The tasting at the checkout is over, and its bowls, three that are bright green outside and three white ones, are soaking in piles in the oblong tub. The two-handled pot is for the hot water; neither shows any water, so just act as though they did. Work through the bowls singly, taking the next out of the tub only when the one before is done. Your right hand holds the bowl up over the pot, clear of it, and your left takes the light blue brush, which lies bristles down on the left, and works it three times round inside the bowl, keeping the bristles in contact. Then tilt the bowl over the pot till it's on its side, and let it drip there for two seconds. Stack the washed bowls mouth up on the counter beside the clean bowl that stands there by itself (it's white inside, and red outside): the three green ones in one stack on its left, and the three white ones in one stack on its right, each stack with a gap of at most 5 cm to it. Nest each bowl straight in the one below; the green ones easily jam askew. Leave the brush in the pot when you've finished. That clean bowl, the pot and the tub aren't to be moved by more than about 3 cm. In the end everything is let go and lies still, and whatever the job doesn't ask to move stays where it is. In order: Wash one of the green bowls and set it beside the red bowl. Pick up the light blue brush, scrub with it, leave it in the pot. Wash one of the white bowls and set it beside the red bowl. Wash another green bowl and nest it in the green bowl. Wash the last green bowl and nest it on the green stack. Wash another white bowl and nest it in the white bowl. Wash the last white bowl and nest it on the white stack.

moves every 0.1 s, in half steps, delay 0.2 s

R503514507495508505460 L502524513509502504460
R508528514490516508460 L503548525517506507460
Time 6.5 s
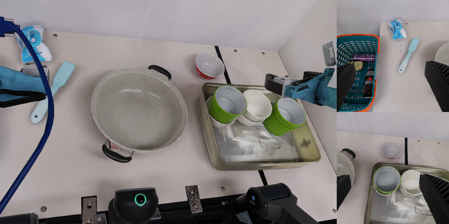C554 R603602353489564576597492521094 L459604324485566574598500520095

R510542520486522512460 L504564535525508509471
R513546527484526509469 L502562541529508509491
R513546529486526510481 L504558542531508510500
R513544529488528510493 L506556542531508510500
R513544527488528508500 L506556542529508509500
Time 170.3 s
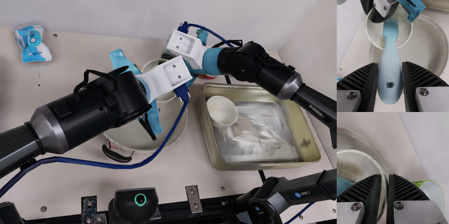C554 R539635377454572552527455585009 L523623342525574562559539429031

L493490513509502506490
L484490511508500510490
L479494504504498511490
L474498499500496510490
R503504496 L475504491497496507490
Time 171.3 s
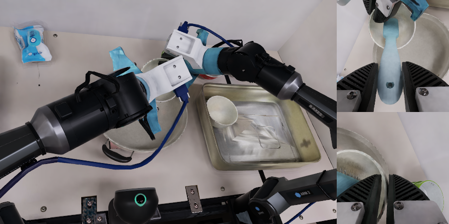C554 R539635377454572552527455585009 L522623342523574563558542430031

R498496502 L506502489495502495490
R498496502 L510500492497502495490
R498496502 L510500492
R498496502 L507498493
R498496502 L505498493
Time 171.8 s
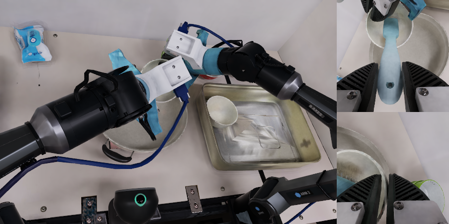C554 R539635377454572552527455585009 L523623341524575562559539429031

R498498502 L505498495
L505498495
R498496502 L505498495
L505498495
L505498495
L503498496
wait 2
L486482479500500502490
L471464460501500506490
L462460452500498508490
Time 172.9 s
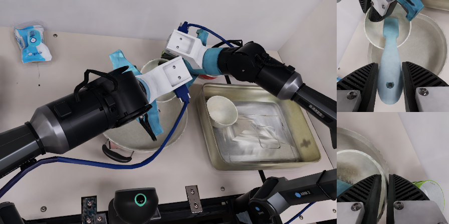C554 R539635377454572553527455585009 L523622339525576560558538428031

L444456451504498503490
R502504498 L433456455505500497490
R502506498 L432458459505502495490
R486510499511492504492 L428470460503502493490
R471512501523482506492 L426484462502502490490
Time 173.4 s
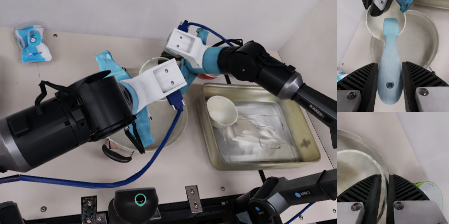C554 R539634378453571553528455585009 L514613330529573562558538428031

R462514499535476509492 L435496488496488489490
R460510495539474507492 L447502510492476488490
R463504489541474510492 L460508531488466486490
R466500487543476510492 L464508542489462484490
R472494485545476508492 L465504546490460480490
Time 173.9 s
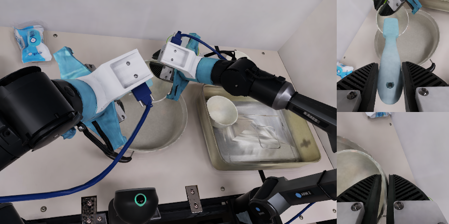C554 R532637377442557558520440578009 L504611328529573562567531433031

R477492479543480510492 L466502551490460478490
R484488475545482510492 L464500552492460478490
R491484472547482511492 L462498552494460478490
R498480469545486510492 L458496551494460478490
R502476466547486511492 L454496550496460477490
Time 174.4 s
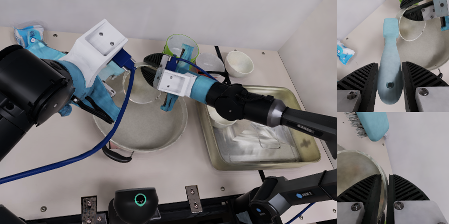C554 R527636373430535562513421559009 L496613336521574564587516453031

R507474465545488510492 L455496546496462479490
R512476468539492509492 L460496541497466481490
R513478472533494508492 L465494534499472486490
R510484479524496504492 L475494526502482490490
R512486482520498504492 L485494517501490494490
